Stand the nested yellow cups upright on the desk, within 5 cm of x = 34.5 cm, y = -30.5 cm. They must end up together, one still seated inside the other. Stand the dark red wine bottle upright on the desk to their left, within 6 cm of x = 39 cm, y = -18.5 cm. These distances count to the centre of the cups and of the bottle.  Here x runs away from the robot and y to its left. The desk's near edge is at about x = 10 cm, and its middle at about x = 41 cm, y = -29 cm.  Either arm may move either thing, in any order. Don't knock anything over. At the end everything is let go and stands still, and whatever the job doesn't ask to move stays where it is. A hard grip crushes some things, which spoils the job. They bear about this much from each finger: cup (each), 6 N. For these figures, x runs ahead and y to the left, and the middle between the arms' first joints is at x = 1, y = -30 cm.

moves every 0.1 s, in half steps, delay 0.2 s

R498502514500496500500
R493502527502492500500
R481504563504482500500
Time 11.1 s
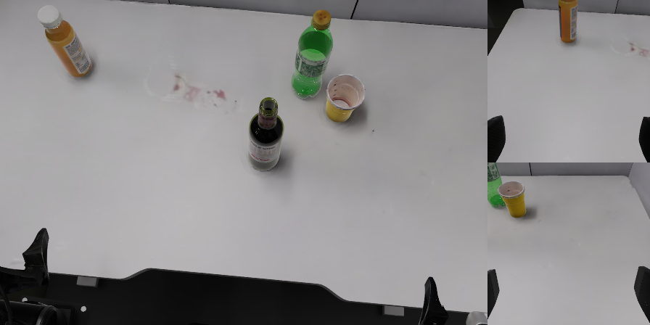C571 R576677268509548587600499490099 L418680287499558582600501501100

R470506594506474499500
R449508620508466501500
R432508632510460501500
R414510630512460501500
R401512626512460503500
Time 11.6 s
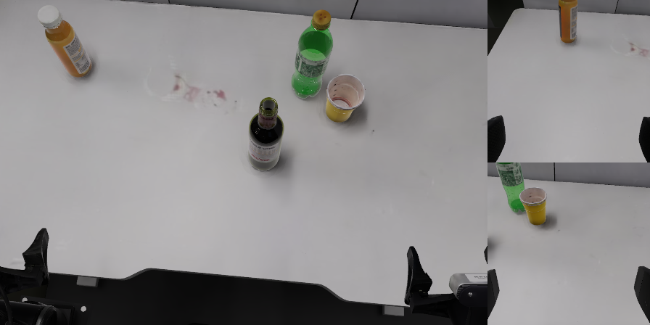C571 R570679283495546588600499507099 L418680287499558582600501501100

R388516613512462503500
R381520604512464503500
R373522591512466503500
R366522581513466505500
R373516567513470505500
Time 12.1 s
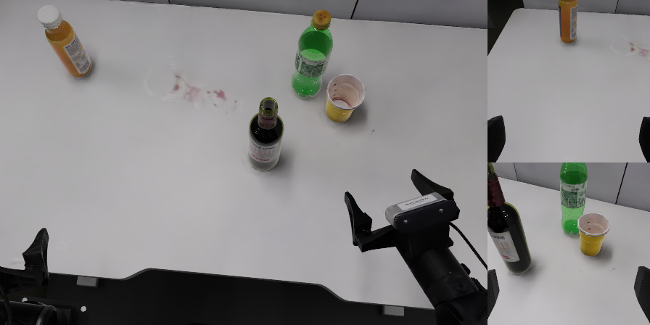C571 R548684306468542585594500535099 L418680287499558582600501501100

R379510556511472507500
R408508539509480505500
R433502528507486505500
R462498516506492503500
R481496510504496502500
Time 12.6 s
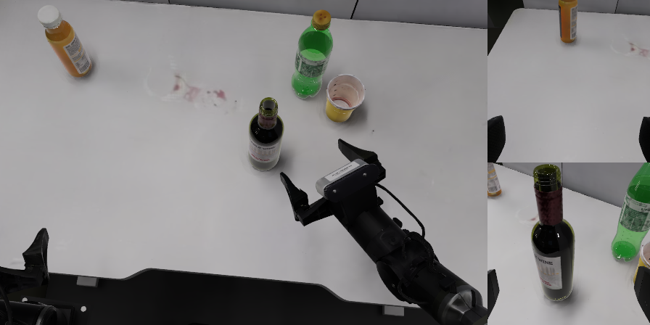C571 R526691317452539578585500552099 L418680287499558582600501501100

R489496507
R491496507
R493496507
R493494507
R494496505
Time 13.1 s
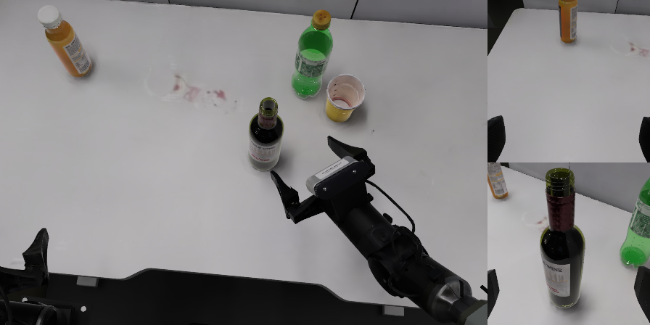C571 R523691318450538578584500554099 L418680287499558582600501501100

R496498502
hold
hold
hold
hold
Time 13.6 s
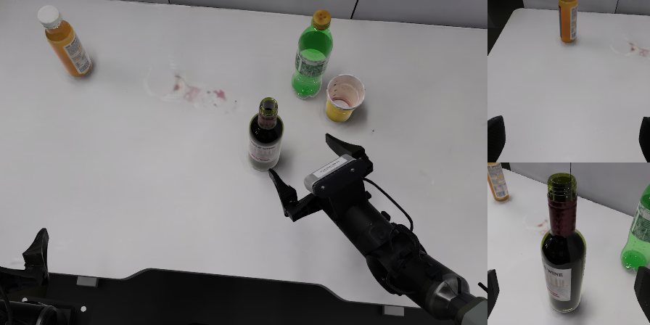C571 R522690319450537578584499555099 L418680287499558582600501501100

R493502511
R486502520
R470506540
R458508557
R467506546500500500500
R469506548500500500465
R470508552500500500465
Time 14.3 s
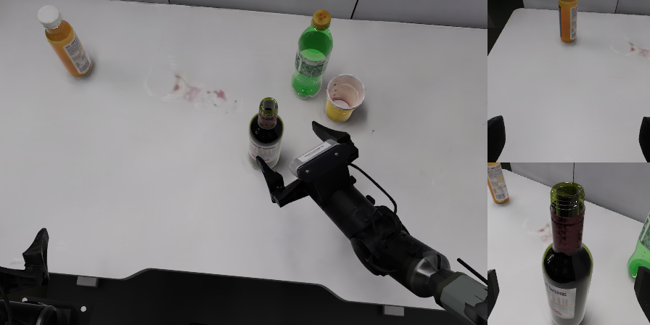C571 R516692326449538577583499556099 L418680287499558582600501501100

R470506554500500500479
R471504548
R478504537
R485506528
R494506517
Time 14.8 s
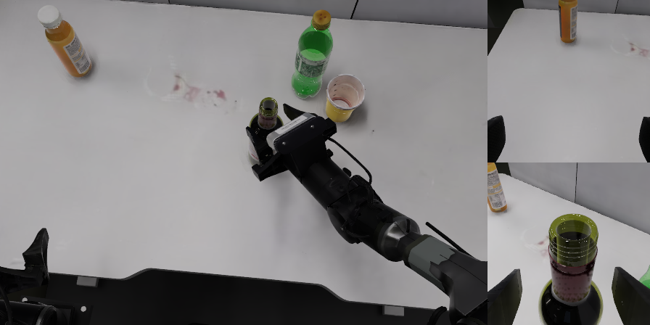C571 R509693336448537577583499556064 L418680287499558582600501501100

R501506506
R504506502496502498460
R506506499496502498460
R506506499498500498460
R506506499498502498470
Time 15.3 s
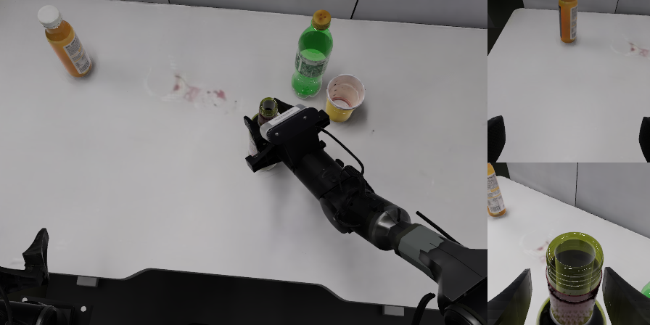C571 R507693339448537577583499556040 L418680287499558582600501501100

R504504498498500498471
R502504498498500498471
R504506498498500500471
R502498498
R502490498
R500472498
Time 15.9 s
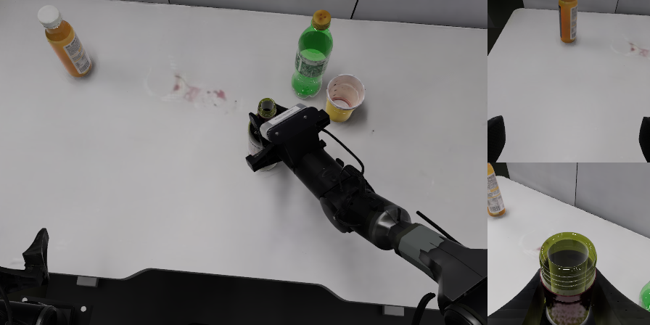C571 R507693339448537577583499556030 L418680287499558582600501501100

R500456498
R500452498
R498446502
R495446507509500505490
R493448509511500507490
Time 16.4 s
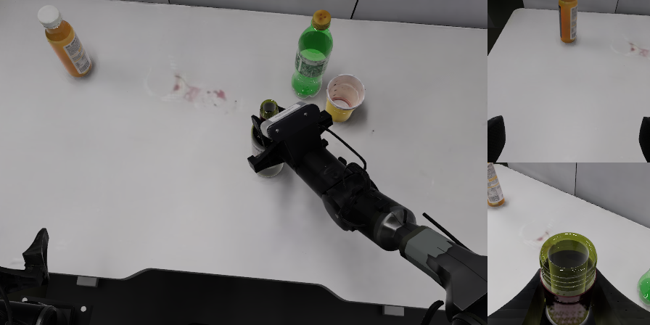C571 R509693338450543575583500556030 L418680287499558582600501501100

R493448511515500508490
R495446513515500510490
R495446513515500510490
R493446511515500510490
R493450511515500508490
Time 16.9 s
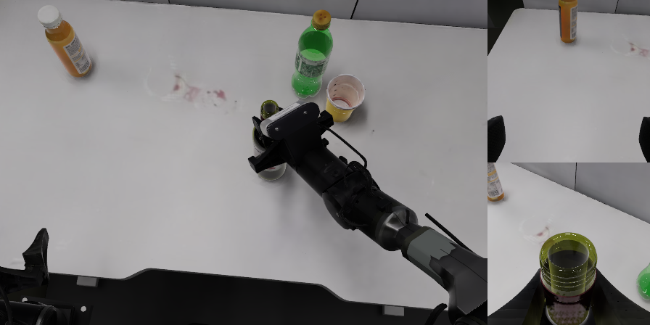C571 R509693337450546574583500556030 L418680287499558582600501501100

R493452511515500508490
R495456511513502509490
R495464511511500507490
R497474508509500505490
R498486504
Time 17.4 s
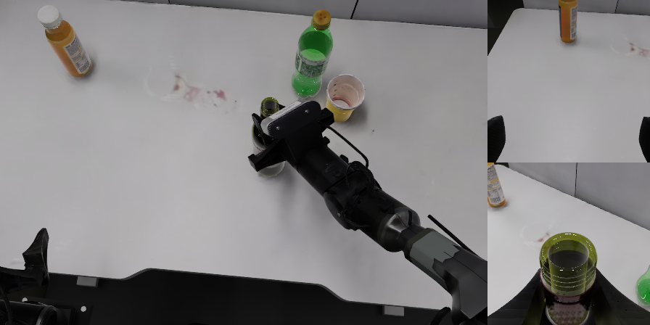C571 R508690338449543575583500556030 L418680287499558582600501501100

hold
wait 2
R490494501
R482486504500498500490
R457468513500494498490
R434456520498490500490
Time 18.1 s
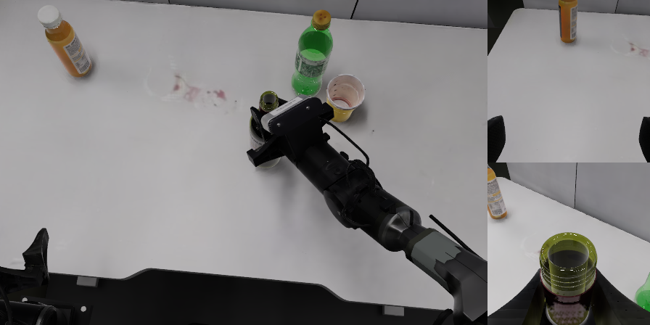C571 R508686339448539576583499556030 L418680287499558582600501501100

R400462527498486498490
R379474532496484498490
R375504530496482496490
R382528527494484497490
R415560518494490497490
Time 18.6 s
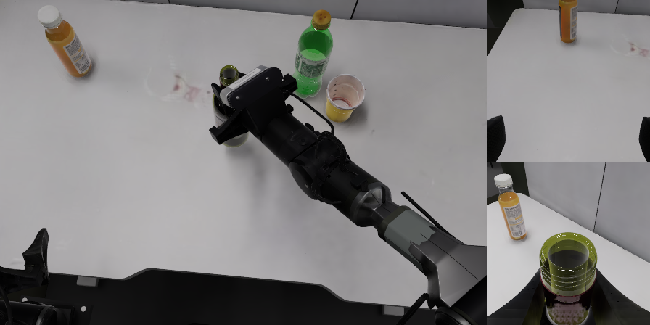C571 R490677345442537573578499563030 L418680287499558582600501501100

R443584510494494497490
R470576505496496496490
R484558504
R492536503
R496524500
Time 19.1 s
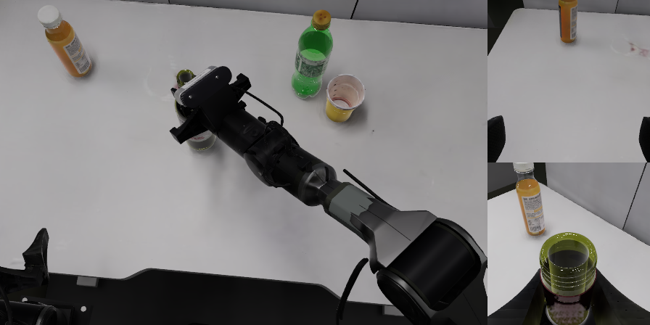C571 R475690349438541567574500568030 L418680287499558582600501501100

R498522498
R500528496
R501526494
R501520494
R502518496
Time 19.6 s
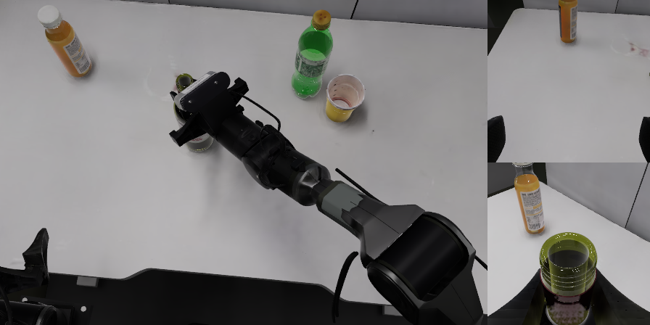C571 R475693349438539568574500568030 L418680287499558582600501501100

R501518494
R501518494
R502518496
R502516496
R502516496
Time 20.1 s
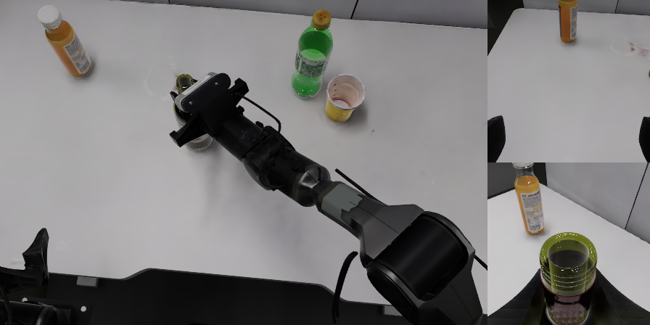C571 R475693349438538568574500568030 L418680287499558582600501501100

R502514496
R502514496496500496527
R502514496496500496527
R502514496496500496522
R504526496493500495500
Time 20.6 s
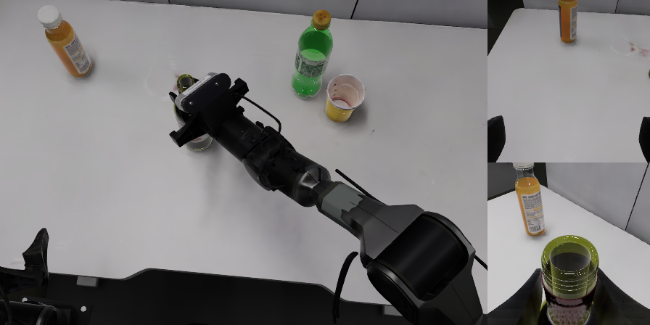C571 R474692349437536569574500568043 L418680287499558582600501501100

R504532496491500493500
R504530496493500493500
R504528498493500495500
R511522489495500494540
R520514480496498496540
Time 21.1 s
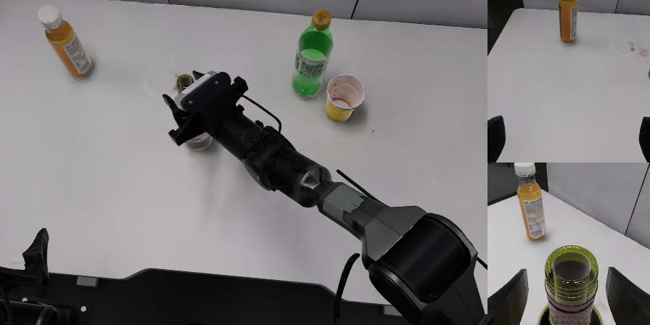C571 R474691349437536569573500568055 L418680287499558582600501501100

R547506452495496494529
R569490432495494494510
R599492433495496494500
R625502444495500494500
R642524472495508492500
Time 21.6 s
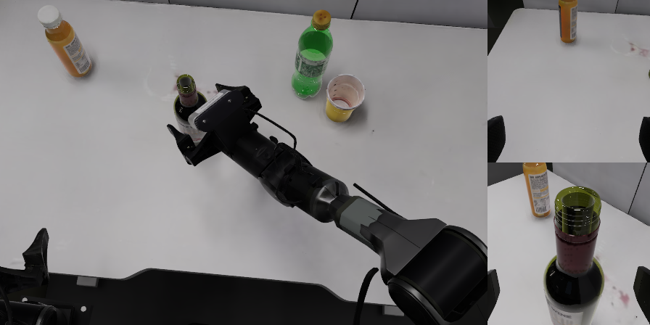C571 R482694340437543565571500570098 L418680287499558582600501501100

R646538494493512493500
R646544508493516495500
R644546510493518495500
R642548508493520495500
R642548510493522495500
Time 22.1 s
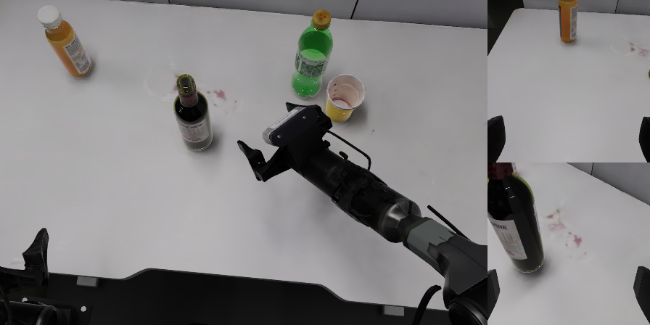C571 R512701336445551567577499564098 L418680287499558582600501501100

R644548510492524497500
R644548510492524497500
R630548508492522499500
R617548505492520499500
R585538503492516499500
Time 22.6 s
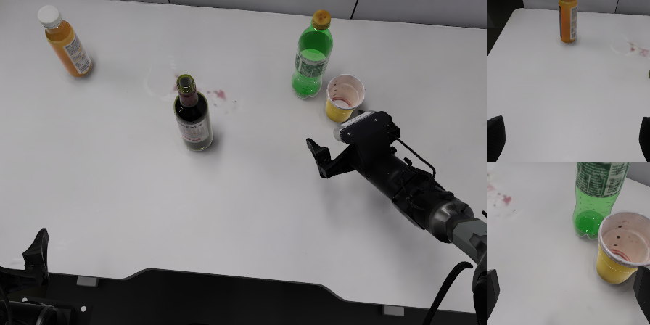C571 R543711339460557572587499549098 L418680287499558582600501501100

R558526499494510501500
R528516497
R510508497
R502504498
R502504496
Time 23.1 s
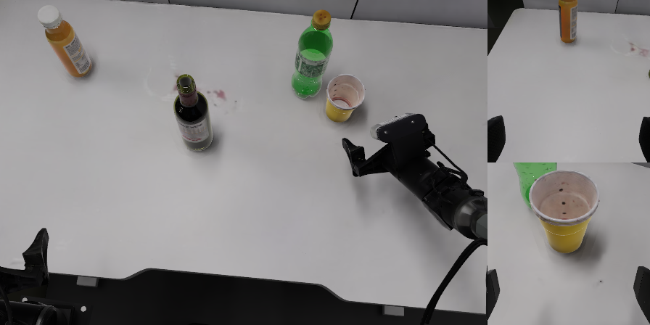C571 R558717340468560573591500541098 L418680287499558582600501501100

R502504498
R502504498
R500504496
R500504496
hold
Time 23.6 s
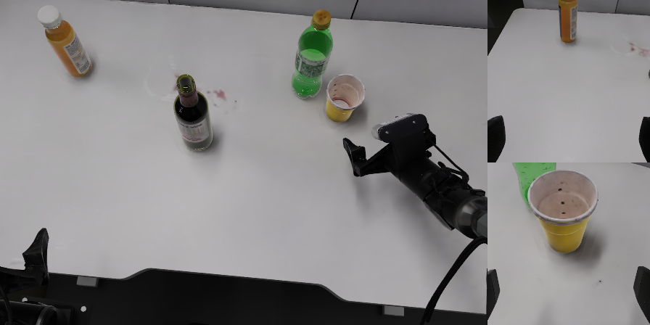C571 R558717340467560573591500541098 L418680287499558582600501501100

hold
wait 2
R497506508
R494510517
R484524536502498498500
R478530559506498499500
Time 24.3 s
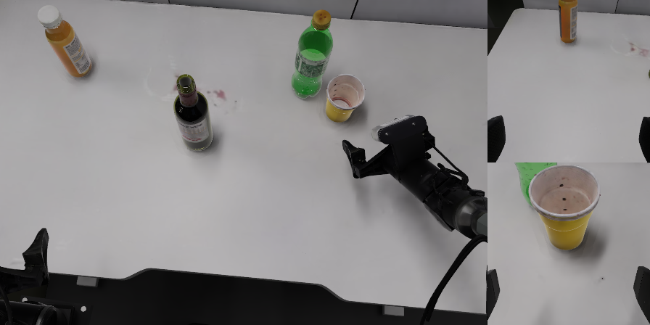C571 R558719339467561572591501541098 L418680287499558582600501501100

R472532574508496499500
R470532578508496499500
R470522576506496499485
R468514572506496499485
R471506562506496499493
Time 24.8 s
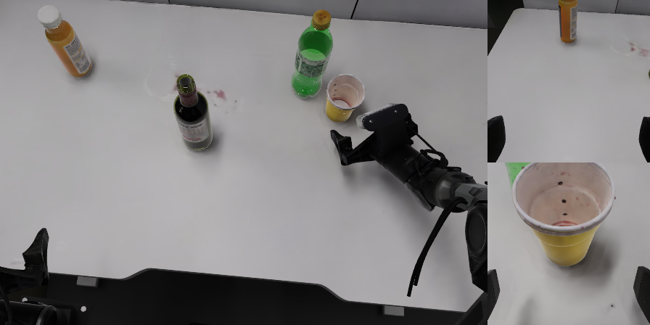C571 R554728350466561571590501543095 L418680287499558582600501501100

R476504551
R482504540
R488502534
R493498523
R496496515
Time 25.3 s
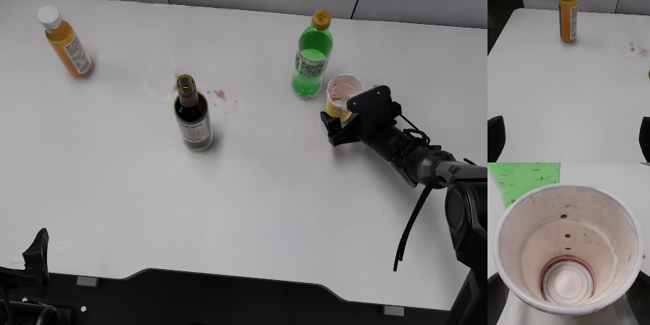C571 R549731360463559572589499546085 L418680287499558582600501501100

R497494510
R497494508
R497494508500500500478
R497494508500500500478
R499494506500500500489
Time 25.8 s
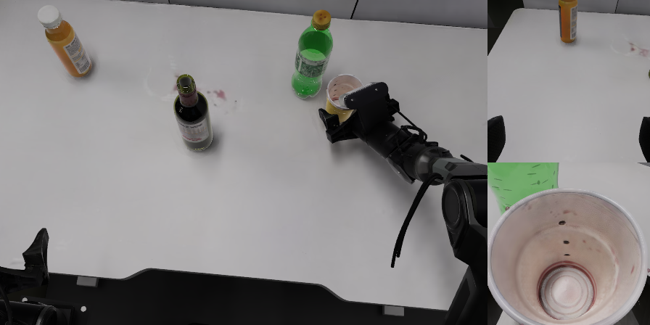C571 R548731361464559572589500545079 L418680287499558582600501501100

R498498502
hold
hold
hold
hold
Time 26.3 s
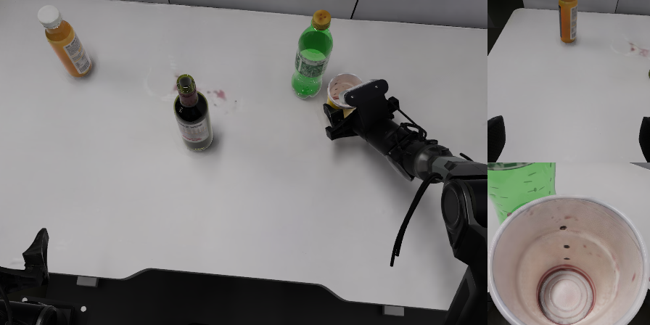C571 R548731362464560572589500545063 L418680287499558582600501501100

R500492500
R500484500
R500468500
R500452502
R500450502
